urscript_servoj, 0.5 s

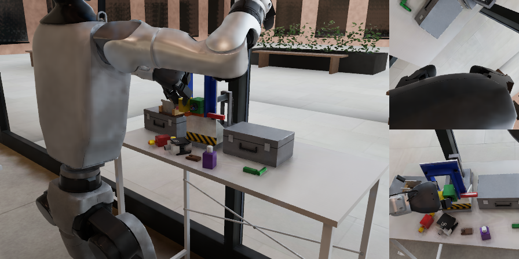R joints -36 -82 -4 -6 -22 -16 16, 344 -220 395, 60 8 -80, 54 69 48, 52, tips -27 55 130, -29 116 127, -56 47 56. L joints -66 51 -77 -6 54 -3 9, 326 31 162, 51 1 -86, 1 -100 -1, 19, tips 10 65 124, 8 89 129, 44 34 51. Camera -389 -638 381, 72 62 -30, 65 -76 0
servoj([-0.6337, -1.4242, -0.0698, -0.1044, -0.3773, -0.2707, 0.2781]) # right
rq_move(118) # right
set_thumb([-0.027, 0.055, 0.130]) # right
set_index([-0.029, 0.116, 0.127]) # right
set_middle([-0.056, 0.047, 0.056]) # right
servoj([-1.1565, 0.8945, -1.3432, -0.0968, 0.9504, -0.0491, 0.1640]) # left
rq_move(206) # left
set_thumb([0.010, 0.065, 0.124]) # left
set_index([0.008, 0.089, 0.129]) # left
set_middle([0.044, 0.034, 0.051]) # left

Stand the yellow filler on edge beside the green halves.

rq_move(102) # right
set_thumb([-0.027, 0.056, 0.130]) # right
servoj([-1.1772, 0.8611, -1.3489, 0.0023, 0.9452, -0.0948, 0.2167]) # left
rq_move(255) # left
